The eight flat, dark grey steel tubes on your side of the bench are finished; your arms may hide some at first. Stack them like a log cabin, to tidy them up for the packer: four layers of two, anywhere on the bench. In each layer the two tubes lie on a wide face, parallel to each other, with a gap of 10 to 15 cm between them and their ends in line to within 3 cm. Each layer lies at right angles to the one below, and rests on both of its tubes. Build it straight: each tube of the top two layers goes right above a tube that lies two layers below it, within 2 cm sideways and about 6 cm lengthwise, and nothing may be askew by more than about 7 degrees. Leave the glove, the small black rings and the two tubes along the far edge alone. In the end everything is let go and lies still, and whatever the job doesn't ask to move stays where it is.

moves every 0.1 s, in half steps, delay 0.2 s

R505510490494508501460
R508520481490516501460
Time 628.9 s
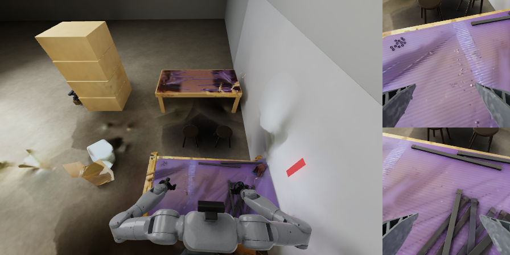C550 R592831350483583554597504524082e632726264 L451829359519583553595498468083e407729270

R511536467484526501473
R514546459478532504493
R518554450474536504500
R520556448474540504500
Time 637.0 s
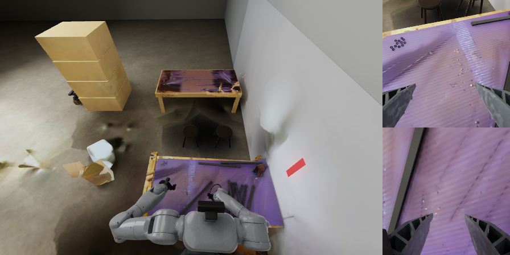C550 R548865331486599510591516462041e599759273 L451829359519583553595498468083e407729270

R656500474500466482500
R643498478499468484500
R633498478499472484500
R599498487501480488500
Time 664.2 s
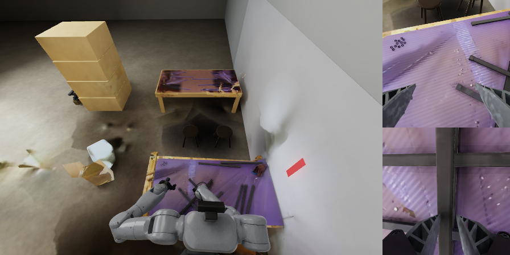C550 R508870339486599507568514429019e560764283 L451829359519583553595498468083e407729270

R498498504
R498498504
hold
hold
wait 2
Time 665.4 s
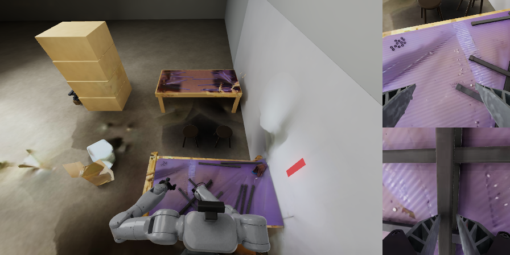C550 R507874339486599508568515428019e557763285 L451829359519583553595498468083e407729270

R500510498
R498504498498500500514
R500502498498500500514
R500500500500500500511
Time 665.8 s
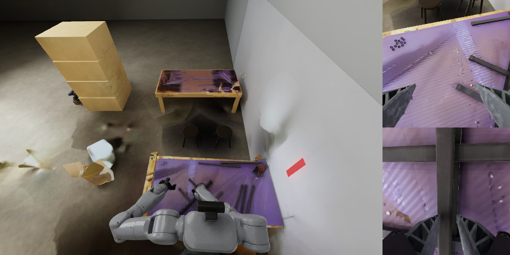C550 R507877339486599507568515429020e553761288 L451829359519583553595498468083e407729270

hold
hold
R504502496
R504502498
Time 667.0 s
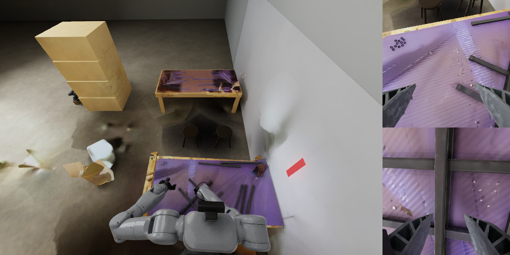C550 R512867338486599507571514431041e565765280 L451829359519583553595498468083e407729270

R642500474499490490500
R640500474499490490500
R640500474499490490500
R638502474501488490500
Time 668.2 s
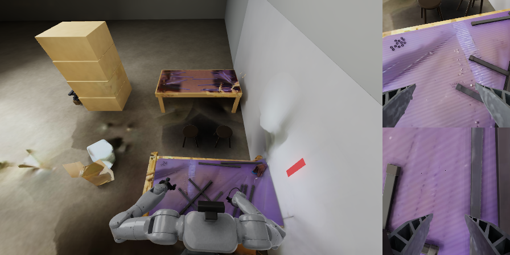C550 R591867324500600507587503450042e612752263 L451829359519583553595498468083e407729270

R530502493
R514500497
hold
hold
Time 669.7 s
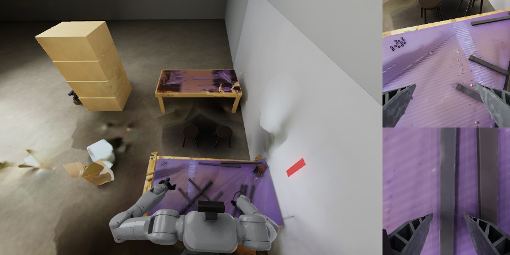C550 R602882321503600506588500453042e607756269 L451829359519583553595498468083e407729270

R498500502500500500482
R498500502500500500482
R498500502500500500482
R498488502
R498476500
R496452504
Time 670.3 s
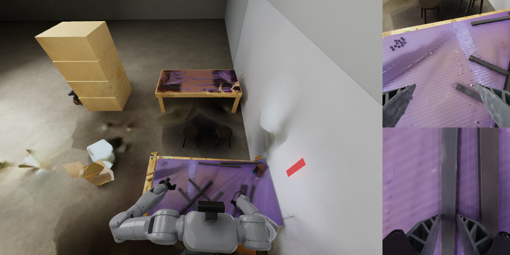C550 R602883321504600506588500453019e607755269 L451829359519583553595498468083e407729270

R497436508
R458444546502508500490
R424458575502516500490
R383474586502520504490
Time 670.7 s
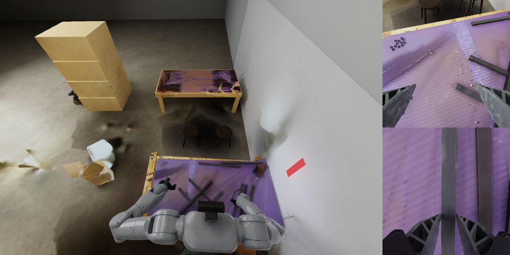C550 R600874322505600505588498452019e610753267 L451829359519583553595498468083e407729270

R371482583505520506490
R368490554502518504490
R370492533502516504490
R370496503500514504490
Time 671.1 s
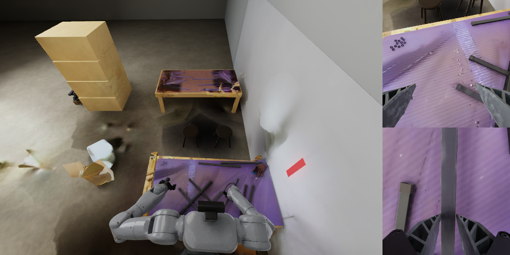C550 R581869336506600505581498441019e600759272 L451829359519583553595498468083e407729270

R372500481500514502490
R369504451500512502490
R367506429498510504490
R378508410498506504490
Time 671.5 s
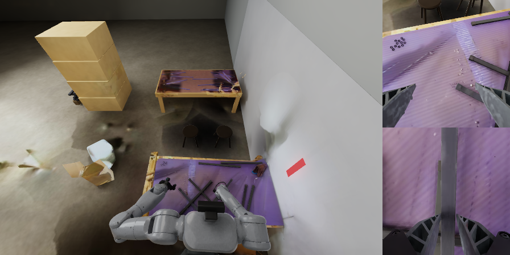C550 R561868337507600505574499433019e589763275 L451829359519583553595498468083e407729270

R389508403498506504490
R416508415
R440506433
R471502466
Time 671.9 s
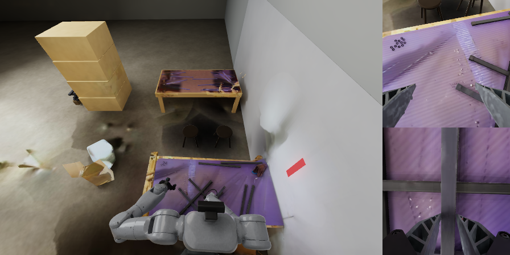C550 R538870323506600506570500428019e579767267 L451829359519583553595498468083e407729270

R485500485
R496498498
hold
hold
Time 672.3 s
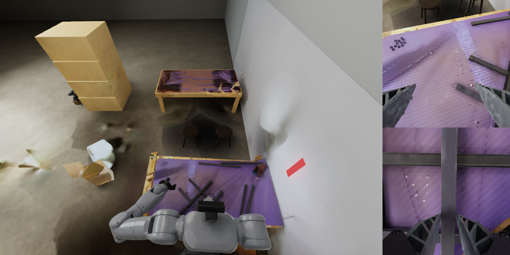C550 R531871314505600504570500428019e576767263 L451829359519583553595498468083e407729270

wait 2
R500514500
R500530500
R502534502
R500530504
R498518504
R498510502
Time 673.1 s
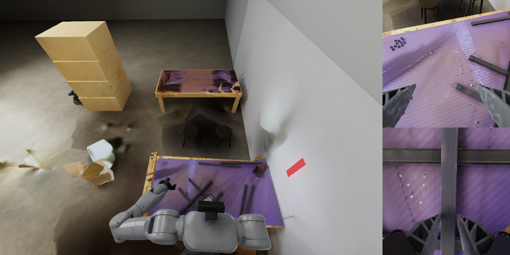C550 R531876314505600504569500428019e574767264 L451829359519583553595498468083e407729270

R498504504502500500524
R500502502500500500524
R500500502500500500519
hold
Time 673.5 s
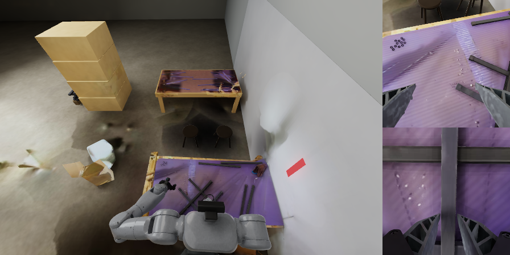C550 R531878314505600505569500428022e572767265 L451829359519583553595498468083e407729270

hold
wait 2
R500486500
R500472500
R520458500502498500500
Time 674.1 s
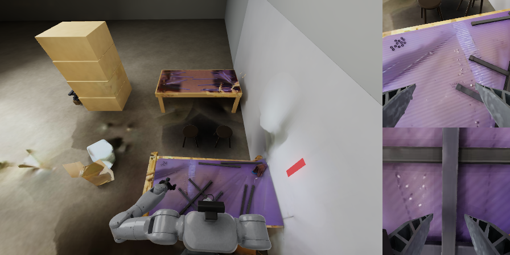C550 R531877314505600505569500428041e573767265 L451829359519583553595498468083e407729270

R542454498504496498500
R584468501506490495500
R617482504507486493500
R643494506509484489500
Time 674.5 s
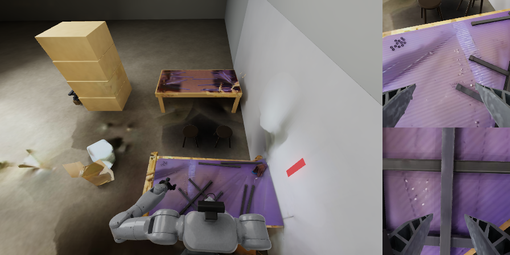C550 R535869315505600507571501430041e580766262 L451829359519583553595498468083e407729270

R645496506509482491500
R647498503509482491500
R649498503509484489500
R649500503509484489500
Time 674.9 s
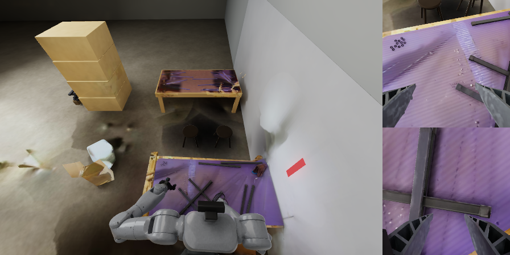C550 R559867317508599514579503439041e597761258 L451829359519583553595498468083e407729270

R647500505511482489500
R649500503509482489500
R650500499507482489500
R641500502509484489500
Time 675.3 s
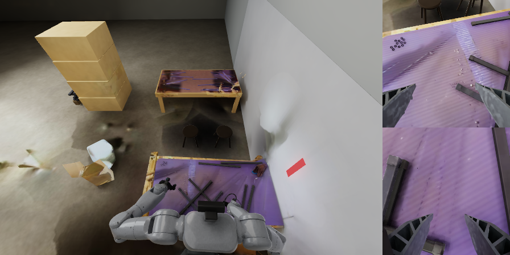C550 R585867319510597523586503449041e611752256 L451829359519583553595498468083e407729270

R629500501507486489500
R596500500503490494500
R570500500503492494500
R536498501
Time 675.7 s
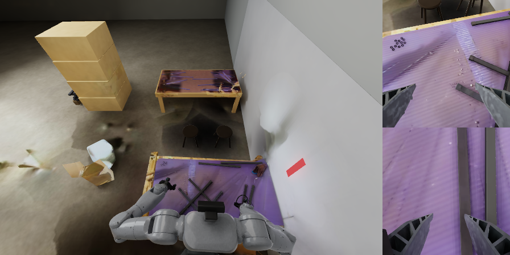C550 R607867320512595530591502458041e619745256 L451829359519583553595498468083e407729270

R514498499
hold
hold
hold
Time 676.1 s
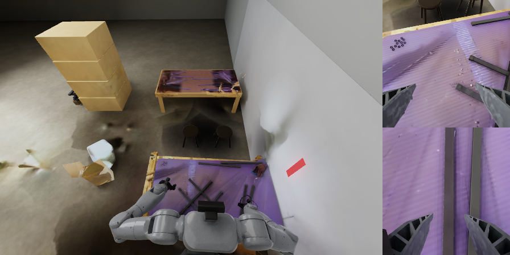C550 R616867320514594532592500461041e621743256 L451829359519583553595498468083e407729270

R500532496
R497564494
R493576493
R490568499
R494544503
R494524505
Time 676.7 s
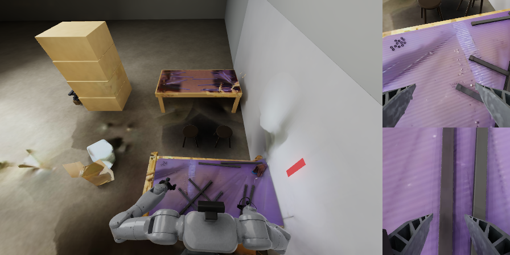C550 R617878319514594532592499462041e615749259 L451829359519583553595498468083e407729270

R496508504500500502460
R498502502500500502460
R500500502500500500472
R502500502500500500482
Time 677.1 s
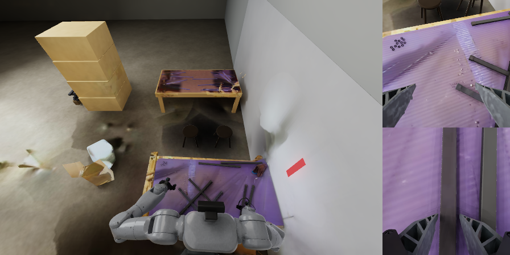C550 R616883319513594532592500462024e611753261 L451829359519583553595498468083e407729270

R500500502500500500482
R500500502500500500482
R500484502
R500470502
R494446503500496498490
R486428503500492498490
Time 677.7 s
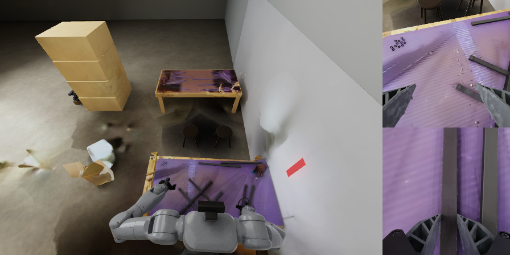C550 R615881319512594532592500462019e612752261 L451829359519583553595498468083e407729270

R439440519500476500490
R402460531500460500490
R367480540502452502490
R361486546502450502490
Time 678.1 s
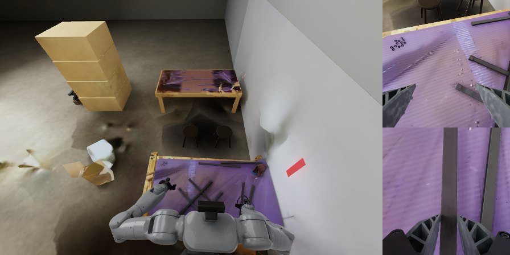C550 R607870321510594532596499473019e618746258 L451829359519583553595498468083e407729270

R356492549500450502490
R354492553502450504490
R352494553502450504490
R354496549502450502490
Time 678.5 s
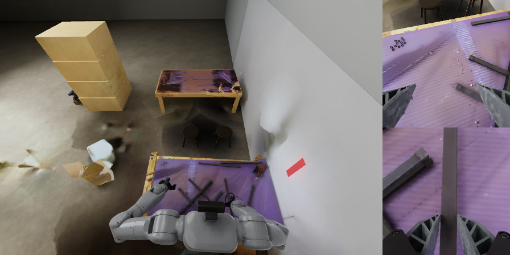C550 R585868327500595533600498505019e616749263 L451829359519583553595498468083e407729270

R354496551502448502490
R352494551502448504490
R364494550502454502490
R375494545502458502490
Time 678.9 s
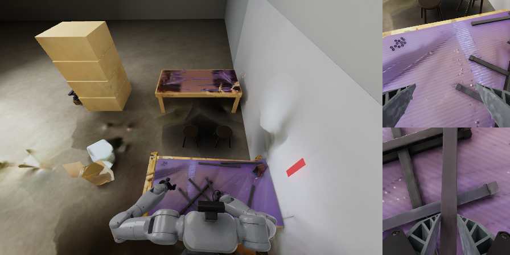C550 R557869334487594530591499541019e607755274 L451829359519583553595498468083e407729270

R405494536502468502490
R432494528502478502490
R467496517502490500490
R485496507
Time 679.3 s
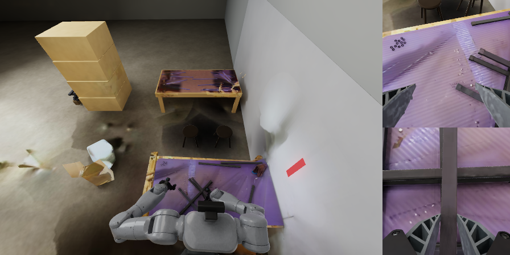C550 R533868342477594525574500567019e595758287 L451829359519583553595498468083e407729270

R496498504
hold
R496498502
R496498502
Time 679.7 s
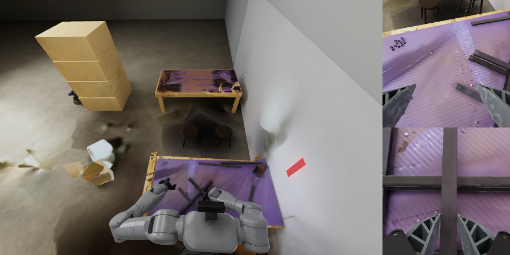C550 R530868343477594525573500569019e593758289 L451829359519583553595498468083e407729270

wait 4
R500516502
R498530502
R498534500
R496530498
R496520500
R498512498
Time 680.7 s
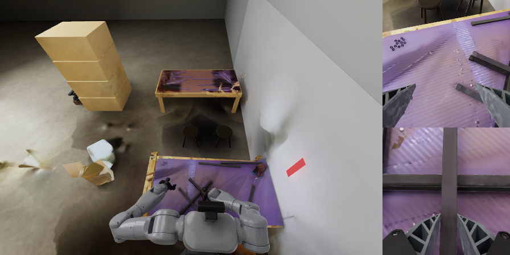C550 R530872344477594525573499569019e589759290 L451829359519583553595498468083e407729270

R498504500500500502524
R500502498498500500524
R500500498498500500519
hold
